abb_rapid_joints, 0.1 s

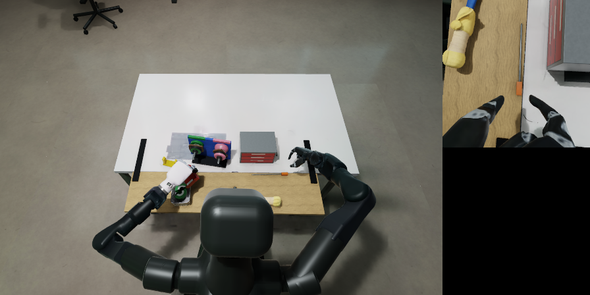R joints -92 -58 118 23 52 2 8, 547 -282 135, -10 38 -92, 99 9 -8, 33, tips 8 89 174, 9 141 189, -5 90 119, -23 94 124, -42 95 121. L joints -30 55 -33 -21 60 3 0, 468 195 178, 70 -14 -70, 44 -69 57, 16, tips -14 113 164, -14 157 172, 1 110 113, 22 112 112, 38 116 113. Camera -89 12 1257, 53 4 -85, 4 -100 -1
T_ROB_R: MoveAbsJ [-92.2,-58.2,117.7,22.7,52.5,1.7,7.6], vmax, fine, tool0;
T_ROB_R: g_MoveTo 32.8;
T_ROB_R: Set_thumb [7.8,88.8,174.4];
T_ROB_R: Set_index [8.7,141.1,188.5];
T_ROB_R: Set_middle [-4.5,90.0,119.5];
T_ROB_R: Set_ring [-23.4,94.1,124.4];
T_ROB_R: Set_little [-42.0,95.4,121.2];
T_ROB_L: MoveAbsJ [-30.1,55.4,-32.9,-21.1,60.2,3.3,0.5], vmax, fine, tool0;
T_ROB_L: g_MoveTo 16.4;
T_ROB_L: Set_thumb [-13.6,113.0,163.6];
T_ROB_L: Set_index [-13.7,156.6,171.9];
T_ROB_L: Set_middle [1.0,109.8,112.6];
T_ROB_L: Set_ring [21.6,111.8,112.4];
T_ROB_L: Set_little [37.8,115.5,112.8];

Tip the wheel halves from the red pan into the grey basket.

T_ROB_R: g_MoveTo 29.8;
T_ROB_R: Set_thumb [7.8,88.0,174.7];
T_ROB_R: Set_index [8.6,141.5,188.6];
T_ROB_R: Set_little [-41.9,95.4,121.0];
T_ROB_L: MoveAbsJ [-36.9,53.8,-37.7,-23.3,61.7,0.3,-8.4], vmax, fine, tool0;
T_ROB_L: g_MoveTo 0.0;
T_ROB_L: Set_thumb [-13.7,112.8,163.6];
T_ROB_L: Set_index [-13.7,157.2,172.0];
T_ROB_L: Set_little [37.8,115.5,112.7];
